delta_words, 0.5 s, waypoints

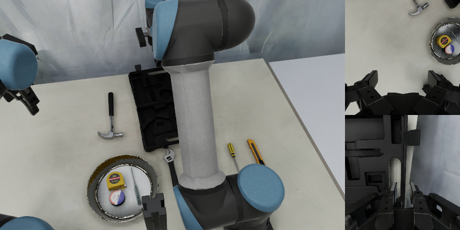R -62 809 919, -1 100 3, -26 -3 96, 23. L -391 547 449, 0 100 -3, 87 -1 -49, 85. Camera 883, 0 80 61, 100 -1 0

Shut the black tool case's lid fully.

R right 3 down 42 cw 1 close 1
